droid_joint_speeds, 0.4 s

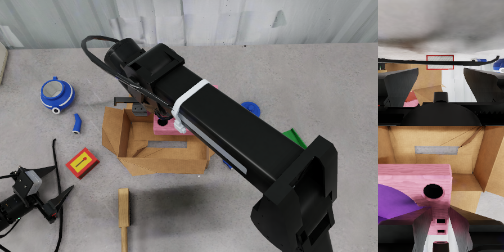R joints 36 128 116 -62 13 41, 424 5 188, 30 -1 -95, 12 99 2, 24. L joints 35 128 42 11 67 77, 323 291 32, 59 -70 -41, 77 64 1, 76. Camera 139 -20 740, 38 -6 -92, -12 -99 1

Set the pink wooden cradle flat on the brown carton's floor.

[0.18, 0.07, -0.32, 0.35, 0.05, 0.19, 1.00, 0.00, 0.00, 0.00, -0.01, 0.00, 0.00, 0.17]
